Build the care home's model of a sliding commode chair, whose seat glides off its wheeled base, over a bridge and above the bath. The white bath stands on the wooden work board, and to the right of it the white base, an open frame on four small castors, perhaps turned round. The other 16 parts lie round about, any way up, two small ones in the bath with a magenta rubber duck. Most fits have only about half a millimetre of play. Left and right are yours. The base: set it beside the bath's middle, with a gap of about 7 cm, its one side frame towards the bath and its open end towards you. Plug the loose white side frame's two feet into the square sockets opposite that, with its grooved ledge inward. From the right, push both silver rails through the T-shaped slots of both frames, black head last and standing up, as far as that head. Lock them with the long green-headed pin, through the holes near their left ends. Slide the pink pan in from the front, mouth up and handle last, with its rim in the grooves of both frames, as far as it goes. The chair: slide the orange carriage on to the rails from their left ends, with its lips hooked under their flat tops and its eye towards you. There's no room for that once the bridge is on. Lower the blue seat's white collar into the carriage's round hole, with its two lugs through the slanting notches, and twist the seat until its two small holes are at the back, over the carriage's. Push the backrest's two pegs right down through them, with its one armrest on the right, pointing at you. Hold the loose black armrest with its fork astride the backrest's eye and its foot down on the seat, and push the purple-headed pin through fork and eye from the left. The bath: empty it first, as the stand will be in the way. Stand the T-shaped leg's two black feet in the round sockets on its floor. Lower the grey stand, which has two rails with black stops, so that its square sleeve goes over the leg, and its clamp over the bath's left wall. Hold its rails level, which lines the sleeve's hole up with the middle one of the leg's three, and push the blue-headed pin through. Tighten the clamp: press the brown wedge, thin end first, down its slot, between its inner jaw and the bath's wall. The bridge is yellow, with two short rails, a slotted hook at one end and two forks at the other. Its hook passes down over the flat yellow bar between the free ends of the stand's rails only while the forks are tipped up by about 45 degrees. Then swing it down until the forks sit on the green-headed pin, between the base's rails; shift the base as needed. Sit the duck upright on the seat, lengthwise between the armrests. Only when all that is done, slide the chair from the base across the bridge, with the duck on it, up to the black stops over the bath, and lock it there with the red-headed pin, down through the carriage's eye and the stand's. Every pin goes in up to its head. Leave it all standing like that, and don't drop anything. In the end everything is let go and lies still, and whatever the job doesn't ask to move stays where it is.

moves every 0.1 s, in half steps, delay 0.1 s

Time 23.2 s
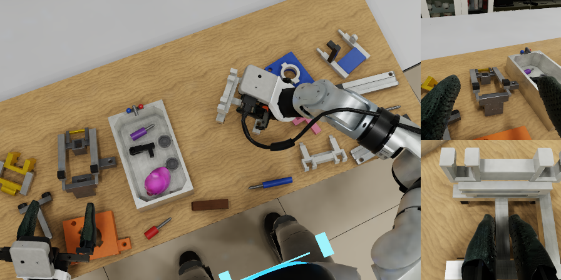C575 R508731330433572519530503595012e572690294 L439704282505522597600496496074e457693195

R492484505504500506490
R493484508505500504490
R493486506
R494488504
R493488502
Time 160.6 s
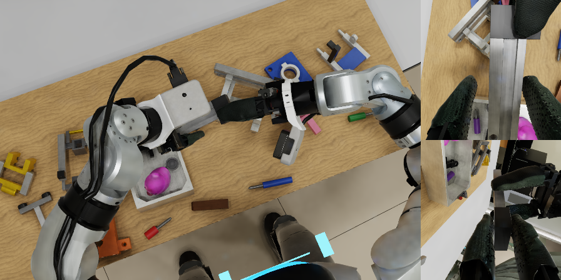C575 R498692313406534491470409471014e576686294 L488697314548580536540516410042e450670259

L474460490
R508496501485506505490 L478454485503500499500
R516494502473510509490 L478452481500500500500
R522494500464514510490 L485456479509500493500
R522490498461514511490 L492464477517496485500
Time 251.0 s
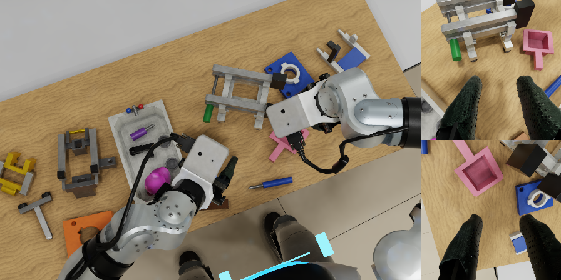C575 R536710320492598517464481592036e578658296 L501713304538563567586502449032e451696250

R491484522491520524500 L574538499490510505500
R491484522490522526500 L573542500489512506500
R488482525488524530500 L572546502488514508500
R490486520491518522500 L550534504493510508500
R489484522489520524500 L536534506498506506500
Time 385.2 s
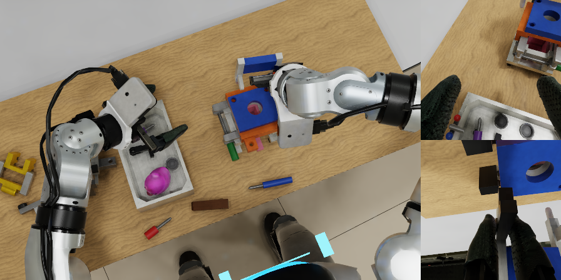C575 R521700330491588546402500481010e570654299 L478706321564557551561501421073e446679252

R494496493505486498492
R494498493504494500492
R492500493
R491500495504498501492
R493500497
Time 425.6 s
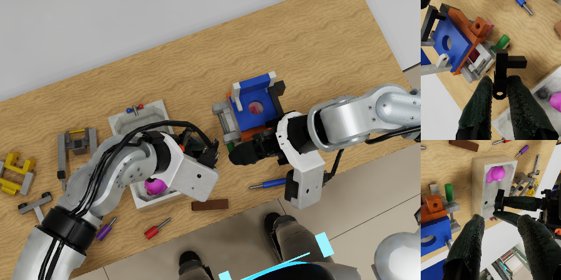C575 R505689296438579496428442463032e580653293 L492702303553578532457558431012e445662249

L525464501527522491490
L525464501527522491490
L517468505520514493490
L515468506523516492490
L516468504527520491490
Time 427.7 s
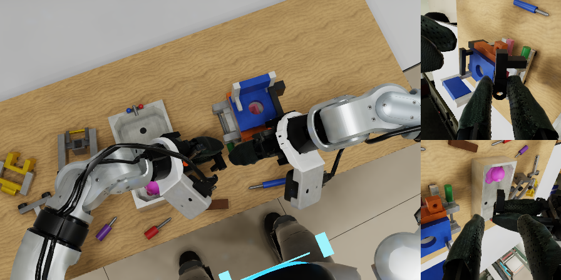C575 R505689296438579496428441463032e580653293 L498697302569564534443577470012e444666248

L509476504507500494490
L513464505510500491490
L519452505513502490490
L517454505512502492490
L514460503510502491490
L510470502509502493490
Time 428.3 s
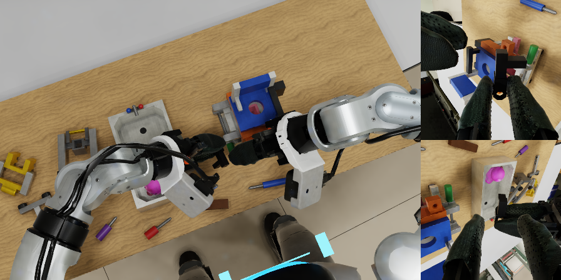C575 R505689296438579496428441463032e580653293 L498695303570562536445578472012e444665248

L510472502507502494490
L510474502507502494490
L508476501507502494490
L511474500507502494490
L511474500507502494490
L510476502506502496490
L508474501506502496490
L508474501507502494490
L511474500507502494490
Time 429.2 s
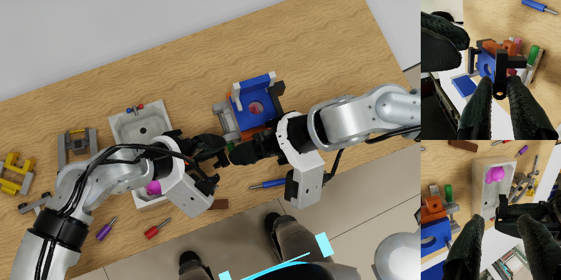C575 R505689296438579496428441463032e579653293 L499694303570562536445579472012e444665248

L510474502507502494490
L510474502507502494490
R493506497500502500500 L508474501507502494490
R484510496497504501500 L510474502507502494490
R480514492496506500500 L510474502507502494490
R481516495496506499500 L510474502507502494490
R484518496 L510474502507502494490
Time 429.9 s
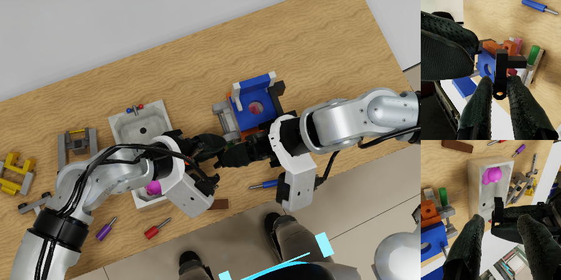C575 R502690295438578495427440467032e578654295 L499694303570561536445579472012e444665248

R487518499 L510474502507502494490
R489516500 L508480501506502496490
R491516501 L504486500
R494512500 L502492501
R496512500 L500494500
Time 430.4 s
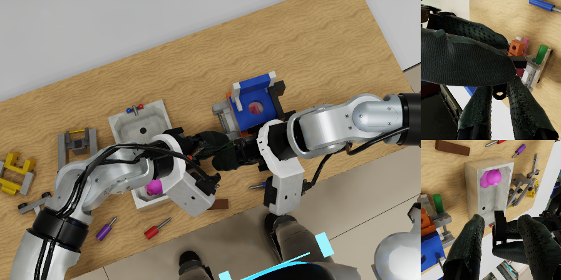C575 R499693295438578495427440468032e575655297 L500692303572559537447581475012e444665248

R494510498 L500496500
R494512498 L503496499
R494510500 L500496500
R498508499
R500504500 L500496500
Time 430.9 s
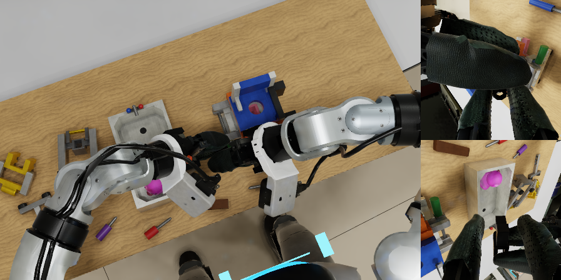C575 R498695295438578495427440468032e574656298 L500692303572559537447581475012e444665248

hold
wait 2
L500496500
hold
hold
L498504499497500501490
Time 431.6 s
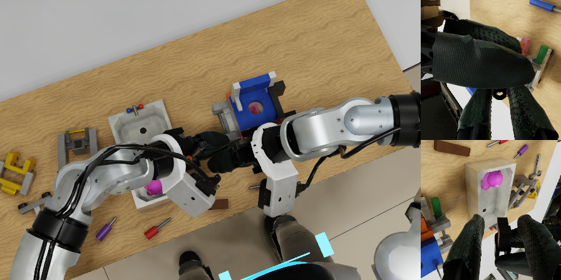C575 R498695295438578496427440468032e573656298 L500691303572559537447581475012e444665248

L496510500
L494514500497498503490
L492520499494498504490
L492520499494498504490
L494516498
L496512499
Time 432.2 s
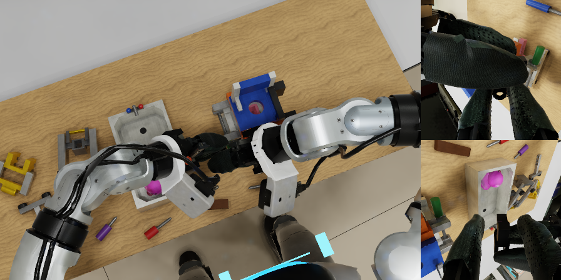C575 R498695295438578496427440468032e573656298 L499693303571560536446580474012e444665248

L496512500
L496510500
L498510499
L497510501
L498510499
L498510499
L498508499
L498510499
L498510499
L498508499
L498508499
L498508499
R500498500 L498508499
R500494500 L498508499
R500498500 L498510499
R500502500 L498510499
L498508499
L498506499
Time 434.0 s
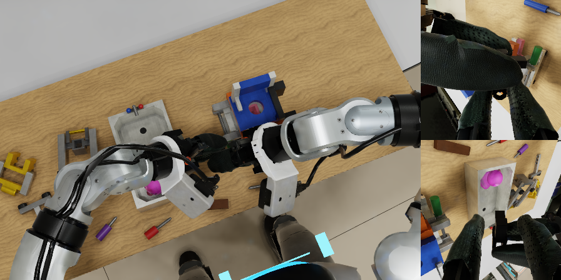C575 R498695295438578496427440468032e573656298 L499693302571561536446579473012e444665248

L498506499
L498506499
L498506499
L498506499
L500504500
L500504500
L498504499
L500504500
L500504500
L500504500
L500504500
R500498500 L500504500
R500494500 L500504500
R500494500 L500504500
R500496500 L500504500
R500496500
R500496500
R500494500
R500494500
R500496500
R499496502
R499496502
R499496502
R499496502
R499496502
R499496502
R499496502500500500468
R499498502500500500468
R500498500500500500483
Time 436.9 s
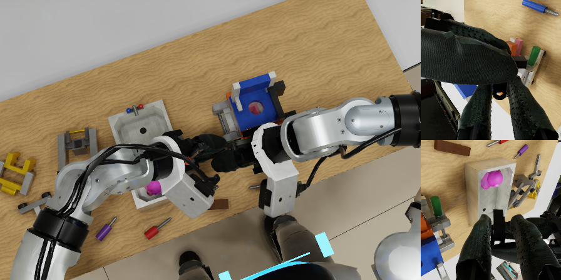C575 R498695295439579496426441467014e573656298 L499694302571561535445579473012e444665248

R496496499499500504492
R496496499499500502492
R496496499499500502492
R498496499
R496496499
R496496499
R496496499
R496496499
R496496499
R498496499
R498496499
R498496499
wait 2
R498498499
hold
L500500500500500500514
L498500499500500500514
L500500500500500500511
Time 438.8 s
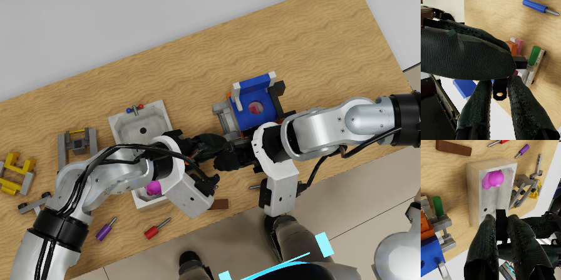C575 R498695295438578496427440468010e573656298 L499694302571561535445579473018e444665248

R504506501
R504506501
R504506501
R504504501
R504504501
R502504501
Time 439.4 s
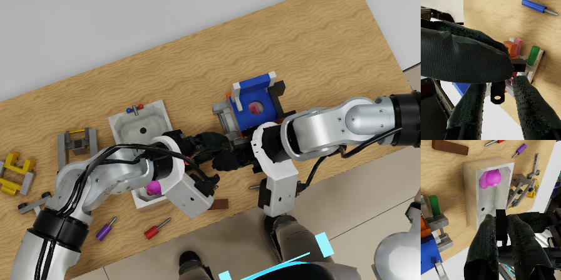C575 R498694295438578496427440468010e573656298 L499694302571561535445579473024e444665248

R502504501 L490490494
R502504501 L476480489
L468472483
L467466485
R506504507506502485492 L471472493504486506500
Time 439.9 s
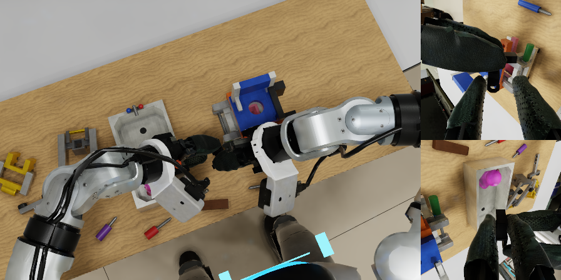C575 R498694295438578496427440468010e573655298 L495692300570562535445579472024e443664245

R510502513509504471492 L473480502508472514500
R516500525512506464492 L476488508509464521500
R523500539513508462492 L475494510510462523500
R529502548513508462492 L472494511510460523500
R532500551515508463492 L470496510511458521500
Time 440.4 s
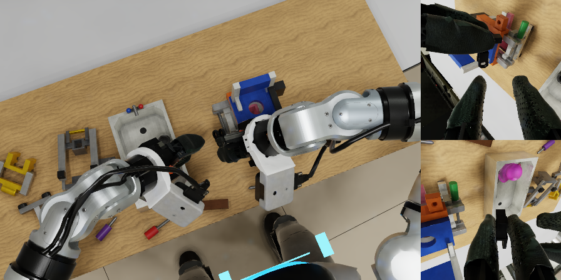C575 R501694299456590505415460465010e568652299 L489688301553567552443574464024e442661238

R532504551515508463492 L468496511511458521500
R532506551517508462492 L465496512511458521500
R529512548517508462492 L463494513512458524500
R526516544519510462492 L459496512512456524500
R520526536515508472492 L456498513512456520500
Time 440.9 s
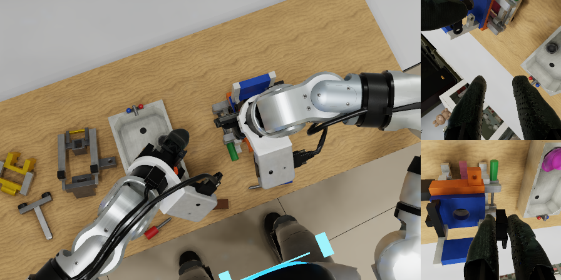C575 R506695309483597517407490466010e561650300 L482687303524568570444568453024e442658236

R517534528512506481492e481490499 L456498515513454516500
R510524519508504490492e491484495 L458496514517454507500
R506514511504504495492 L463496513520456497500
R502508505 L465496512524458488500
L467496513524460483500
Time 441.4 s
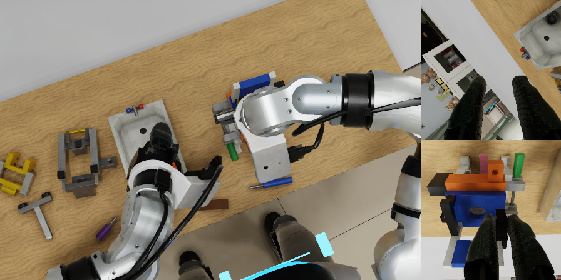C575 R509700313495597524405503468010e557648300 L475688306496562579457570443024e443657241

L468496516525462480500
Re497484492 L467496517527464476500
Re497480492 L469498518524470471500
L476494518524476466500
R504504500 L483492521519486462500
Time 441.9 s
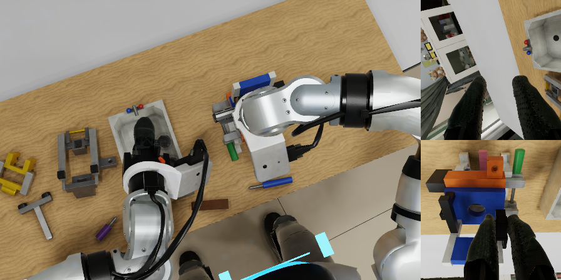C575 R509700314495597525405503469010e557646299 L470690308486553584486583446024e443663245

L484490524516490459500
L492488527510500457500
L498484527508508458500
L501486524503514458500
L504486523501518460500
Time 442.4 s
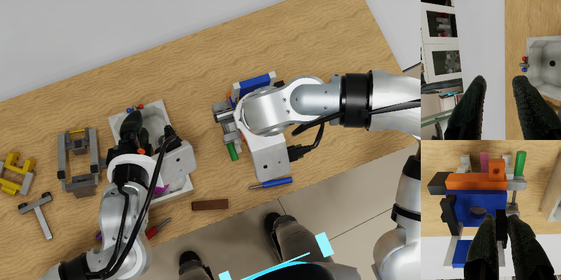C575 R509700314495597524405503469010e557646299 L468693312501553584517583447024e441674240

Re498488495 L502488518499518459500
Re496486494 L501488515499516459500
L495492509497512458500
R503504499 L490494505497508458500
L484494498497500458500
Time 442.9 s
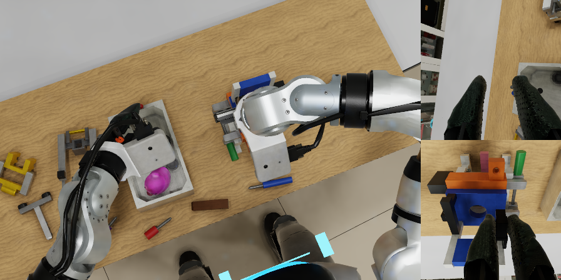C575 R509700314495597524405503469010e556644298 L468695315527553580537571440024e440678235

L479492494498494456500
L476488491497488458500
L472488489497484458500
L470486488498480461500
L469488486497478463500
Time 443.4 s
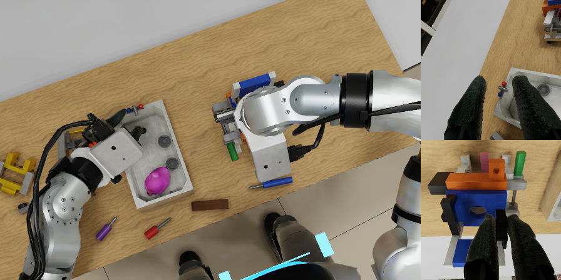C575 R509700313495597524405503469010e556644298 L464696313538546580562551441024e440680230

L469486486497474464500
L469484486495472464500
L470486484492472465500
L472488485493472467500
L481488488495482479500
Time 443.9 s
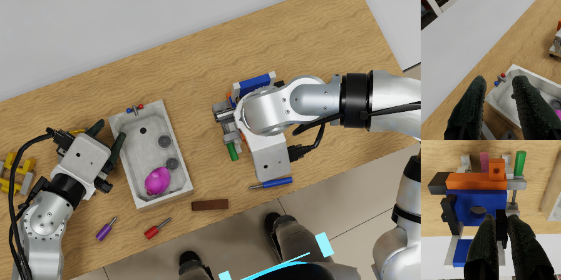C575 R509700314495597524405503469010e556644298 L457696309533541585585526454024e440678224

L487488490496484483500
L487490490495484485500
L485494490494482483500
L490492494496488488500
L490492492496486488500
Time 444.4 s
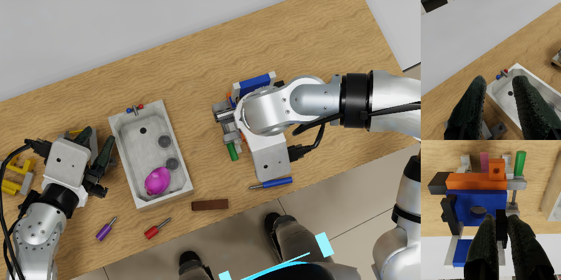C575 R509700314495597524405503469010e556644298 L453695307528541587593511465024e440676221

L487494490492482486500
L487494490491480484500
Re498492495 L493494495495488490500
Re498492495 L497496497500494496500
L499496497
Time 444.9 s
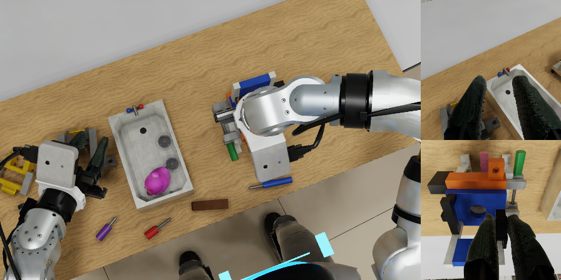C575 R509699314495597525405503469010e556643298 L451695306522543588597499476024e441674219

R502504501 L499494497
L498492499
L498492499
L498492499
L498492499
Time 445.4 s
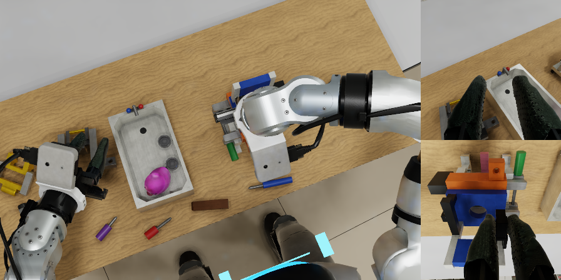C575 R509700314495597524405503469010e556643298 L451695306522542588597498477024e441674219

L498492499
L498492499
L500494500
hold
hold
hold
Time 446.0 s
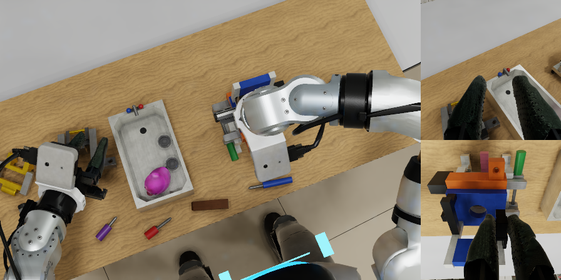C575 R509700314495597524405503469010e556643298 L451695306522542588597499476024e441673218

hold
Re508526514
Re510540519
R495492502
R492484505507498505492
R497490503
R499494502
